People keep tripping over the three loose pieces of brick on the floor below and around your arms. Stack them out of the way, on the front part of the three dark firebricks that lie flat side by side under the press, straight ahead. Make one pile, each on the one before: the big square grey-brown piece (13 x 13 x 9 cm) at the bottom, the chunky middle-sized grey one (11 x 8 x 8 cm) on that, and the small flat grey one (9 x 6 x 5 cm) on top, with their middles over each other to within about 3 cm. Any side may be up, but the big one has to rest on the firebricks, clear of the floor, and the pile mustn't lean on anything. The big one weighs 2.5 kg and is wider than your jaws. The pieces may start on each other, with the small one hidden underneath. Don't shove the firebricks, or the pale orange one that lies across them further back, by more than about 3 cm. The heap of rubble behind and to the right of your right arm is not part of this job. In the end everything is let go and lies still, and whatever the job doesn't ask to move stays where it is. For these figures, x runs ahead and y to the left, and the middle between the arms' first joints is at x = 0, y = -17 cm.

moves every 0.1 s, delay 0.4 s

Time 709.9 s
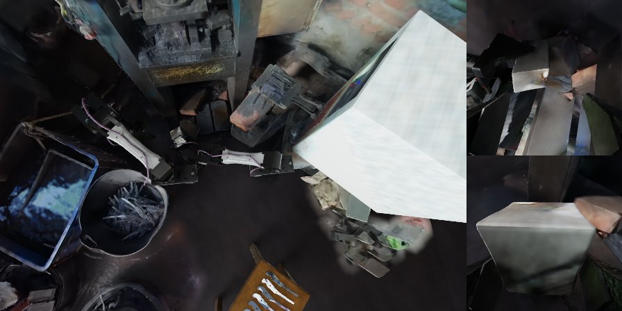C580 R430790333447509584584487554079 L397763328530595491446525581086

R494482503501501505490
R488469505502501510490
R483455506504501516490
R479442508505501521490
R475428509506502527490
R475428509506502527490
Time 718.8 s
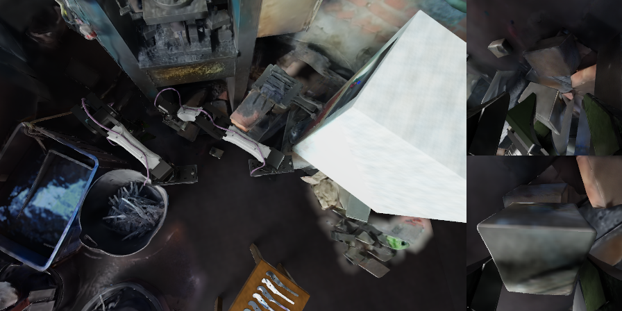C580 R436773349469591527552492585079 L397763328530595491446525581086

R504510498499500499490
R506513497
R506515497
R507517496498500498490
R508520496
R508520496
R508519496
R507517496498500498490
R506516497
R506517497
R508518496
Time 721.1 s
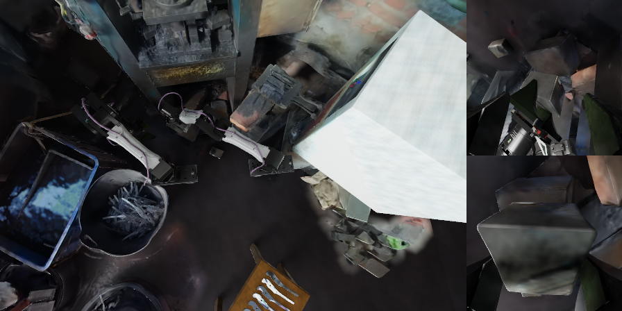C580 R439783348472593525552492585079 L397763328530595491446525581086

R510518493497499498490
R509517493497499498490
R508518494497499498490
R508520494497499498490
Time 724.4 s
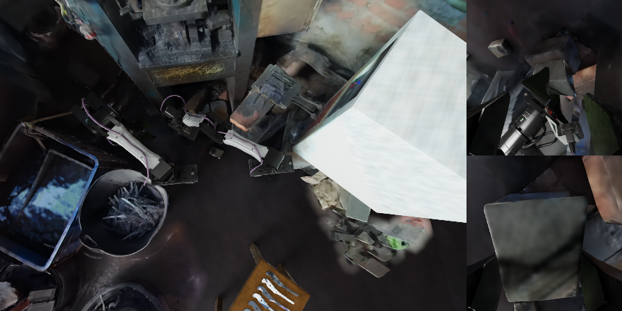C580 R437794352467590530552491585082 L397763328530595491446525581086

R526527479493500491500
R518506485494500492500
R508484492495500494500
R498465498498501498500
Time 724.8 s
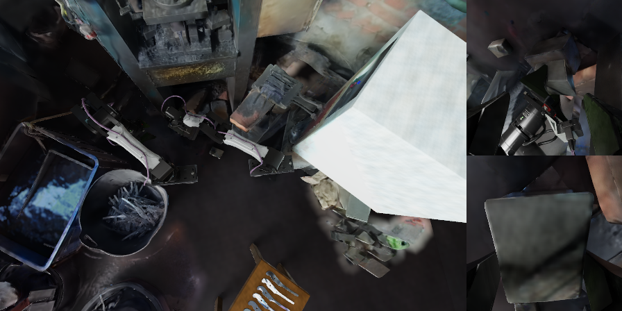C580 R438795351468590529552492585087 L397763328530595491446525581086

R488448504501502502500
R489431503502502503500
R483417505504501506500
R477426510506501508500
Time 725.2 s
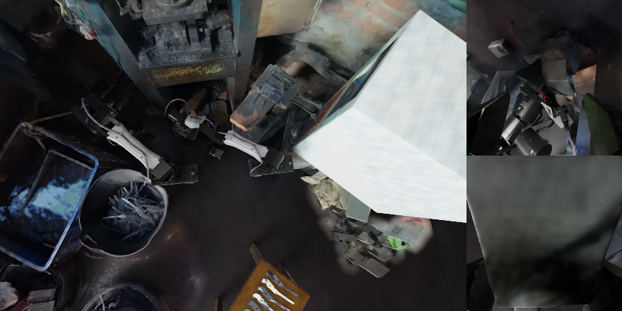C580 R443800348473593525551492586087 L397763328530595491446525581086

R475422507507501511500
R484421500506500511500
R501438487503500509500
R499453486504500512500
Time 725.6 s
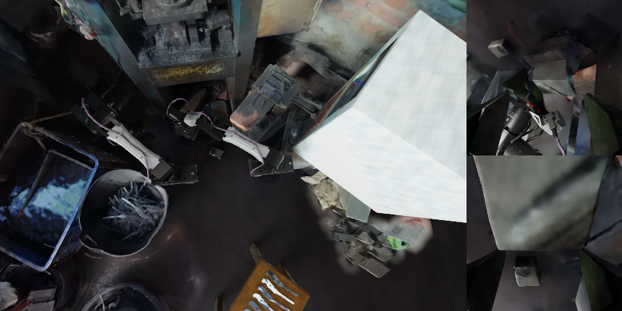C580 R450790343481596520552492585087 L397763328530595491446525581086

R499469485504499514500
R493478491504499513500
R492483492505499513500
R488483495506499516500
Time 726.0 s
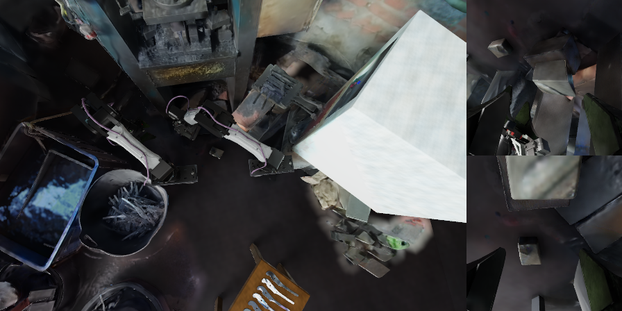C580 R455776338480596519552493585087 L397763328530595491446525581086

R494485491506499516500
R486482497506499515500
R484484498507499516500
R485485498508499517500
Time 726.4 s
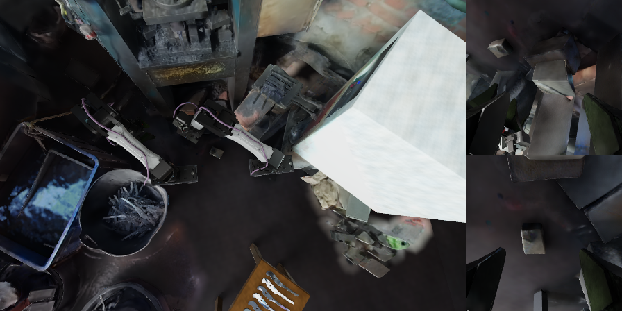C580 R465779330479596517551496586087 L397763328530595491446525581086

R494490492507499516500
R488487497506499514500
R486488498507499515500
R487491497507499516500
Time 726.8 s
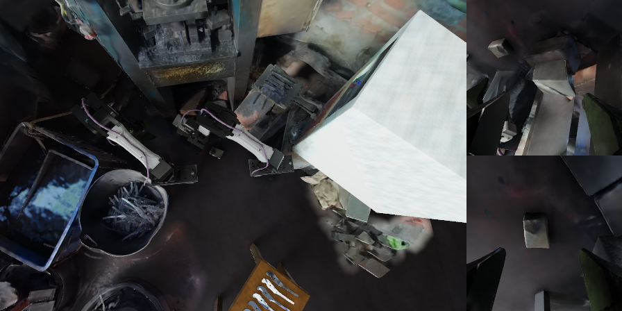C580 R472782323475595516550498587087 L397763328530595491446525581086

R499497489506499515500
R495496494505499513500
R497501493505499513500
R501505491505499513500
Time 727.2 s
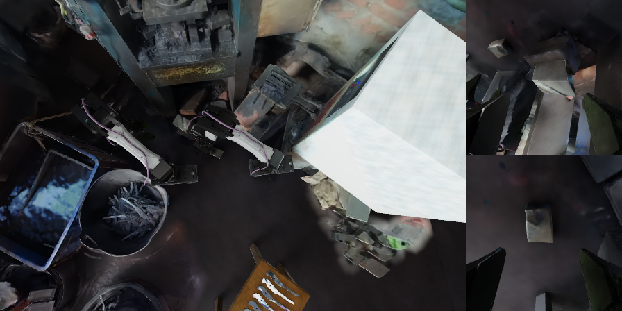C580 R479785317471594517549499587087 L397763328530595491446525581086

R511509484504499512500
R505505489503499510500
R503504492504499511500
R500503495505499513500
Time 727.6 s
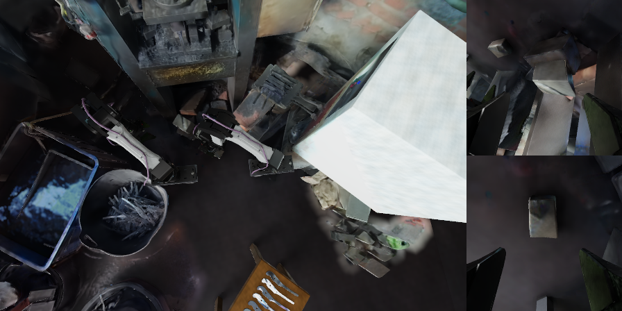C580 R485787312465592519548501588087 L397763328530595491446525581086

R507506492505499514500
R507504492503499511500
R502507502503500511500
R492508514505501513500
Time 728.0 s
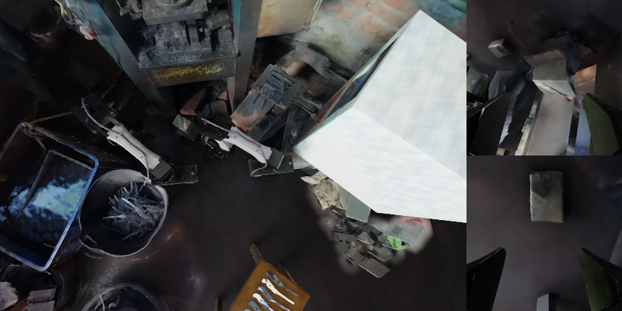C580 R494793306462591518547502588087 L397763328530595491446525581086

R492511518505501513500
R495510518505500510500
R489502516506498509500
R480500516506497509500
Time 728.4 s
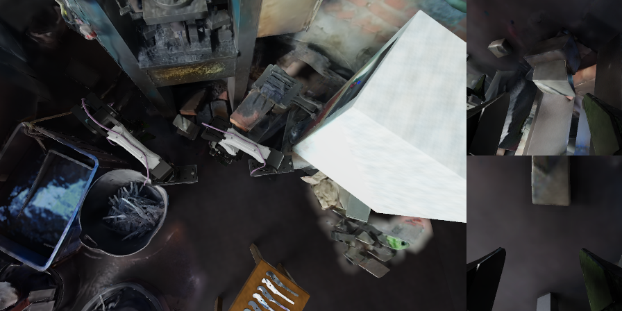C580 R503798301460590516547505588087 L397763328530595491446525581086

R475500515506497508500
R476502514505498507500
R480502511504498505500
R483503509504498504500
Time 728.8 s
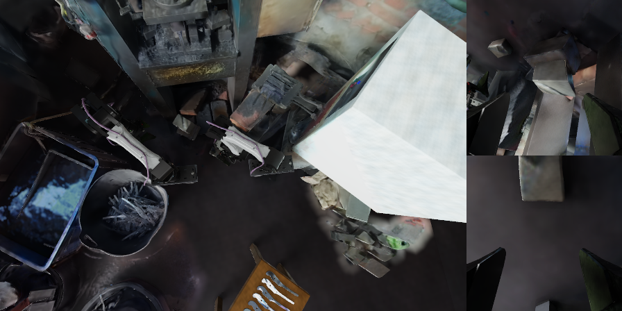C580 R507803302457589517549507587087 L397763328530595491446525581086

R485504508503499503500
R487504506503499502500
R489503505502499502500
R491501504
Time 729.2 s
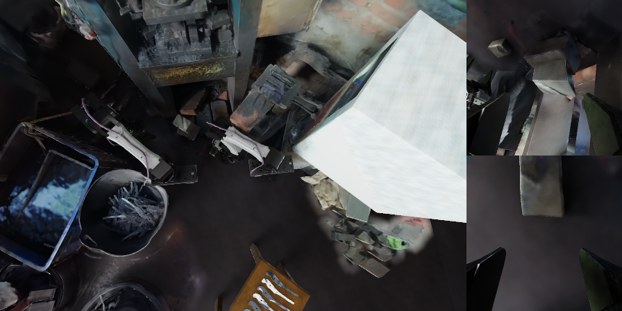C580 R502805304453586519548507587087 L397763328530595491446525581086

R494500504
R495499504
R494499504
R494499504
